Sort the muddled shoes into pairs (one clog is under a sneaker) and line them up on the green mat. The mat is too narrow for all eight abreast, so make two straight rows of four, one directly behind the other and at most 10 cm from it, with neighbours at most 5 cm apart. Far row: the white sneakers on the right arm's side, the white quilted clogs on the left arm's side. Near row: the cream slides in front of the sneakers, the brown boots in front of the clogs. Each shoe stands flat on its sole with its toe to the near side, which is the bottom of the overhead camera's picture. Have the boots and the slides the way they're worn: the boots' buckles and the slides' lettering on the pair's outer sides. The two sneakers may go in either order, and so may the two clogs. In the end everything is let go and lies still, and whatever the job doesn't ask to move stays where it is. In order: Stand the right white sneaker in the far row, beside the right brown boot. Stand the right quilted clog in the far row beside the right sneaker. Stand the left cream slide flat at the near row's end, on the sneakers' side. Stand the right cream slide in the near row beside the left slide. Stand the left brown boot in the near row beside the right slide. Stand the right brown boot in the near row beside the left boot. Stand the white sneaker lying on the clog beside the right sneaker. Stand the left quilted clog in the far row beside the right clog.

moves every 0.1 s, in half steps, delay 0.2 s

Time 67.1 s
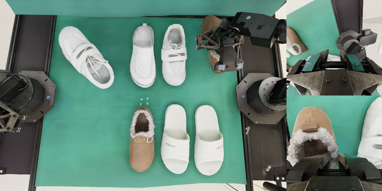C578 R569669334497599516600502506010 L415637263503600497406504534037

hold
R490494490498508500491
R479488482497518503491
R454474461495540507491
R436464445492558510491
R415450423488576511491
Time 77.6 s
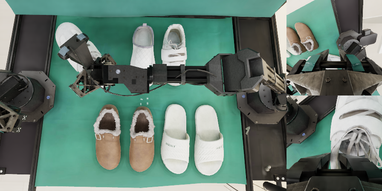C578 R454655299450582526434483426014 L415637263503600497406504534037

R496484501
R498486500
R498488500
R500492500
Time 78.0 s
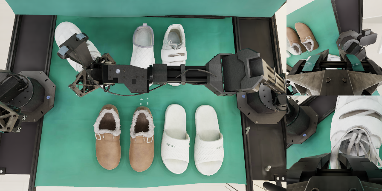C578 R454654299449582526435482426014 L415637263503600497406504534037

R500494500
R500496500
R500496500
R500496500
R500496500
R500496500
R500496500
R500496500
R500496500
hold
R509494504503494497490
R518490506507490494490
R548482520514476482490
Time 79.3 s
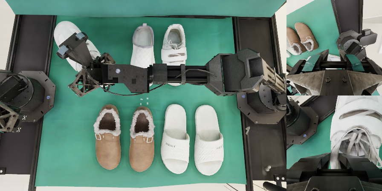C578 R454654299449582526435483426014 L415637263503600497406504534037

R571474531522464472490
R607472547528448461490
R632476556532438452490
R649480560529430446490
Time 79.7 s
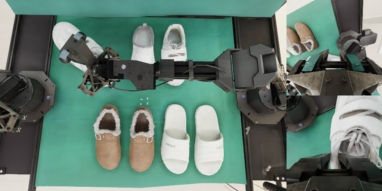C578 R460652301453584526447497415014 L415637263503600497406504534037

R656484561526428443490
R661488555520426442490
R661492555514428443490
R662494551505428443490
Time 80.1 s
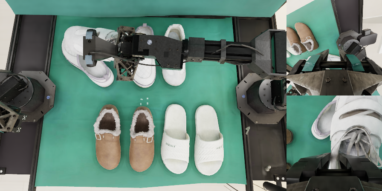C578 R488647313471592527501529404013 L415637263503600497406504534037

R662496553500428445490
R662498551492430446490
R662500551484432448490
R661512549477434452490
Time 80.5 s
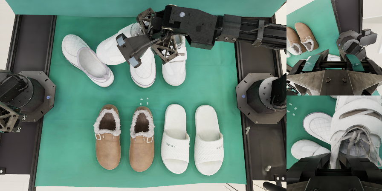C578 R516643324490596524556526421013 L415637263503600497406504534037

R660520545471436453490
R658534544462440460490
R655544542457444465490
R644562537453452474490
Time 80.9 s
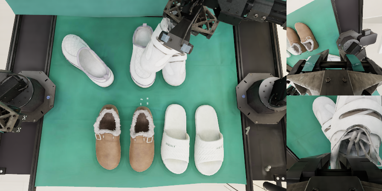C578 R543641335507599514589500455013 L415637263503600497406504534037

R632574529452458478490
R605594519456470486490
R582608510461478491490
R555626500468486493490
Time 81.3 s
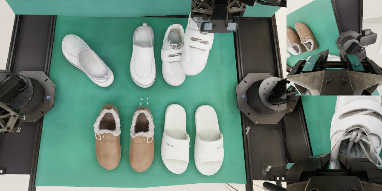C578 R567648345519598498598481489013 L415637263503600497406504534037

R539640493472492492490
R529632483475496491490
R528618479480498492490
R523596474482500492490
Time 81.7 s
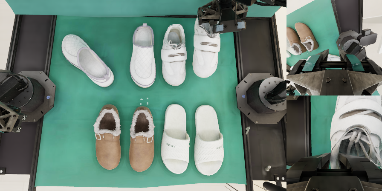C578 R576664349520598489598481501013 L415637263503600497406504534037

R518580473484502491490
R516564472484502491490
R517554474484502491490
R516542472484502491490
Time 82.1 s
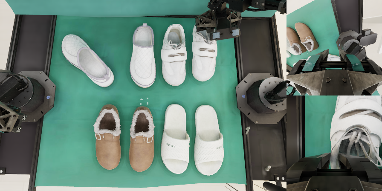C578 R577674350520597488598481504013 L415637263503600497406504534037

R516536472484504491490
R516534472484504491490
R516534472484504491490
R516534472484504491490
